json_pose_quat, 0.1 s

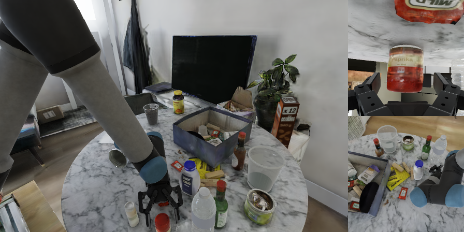R 344 -184 44, -59 -69 -42, 78 -63 -4, 71. Camera 150 -422 551, 67 59 -46, 64 -77 -5
{"arm": {"position": [0.344, -0.184, 0.044], "rotation": [0.215, 0.755, 0.373, -0.495], "gripper": 0.071}}

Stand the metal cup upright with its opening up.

{"arm": {"position": [0.350, -0.177, 0.058]}}
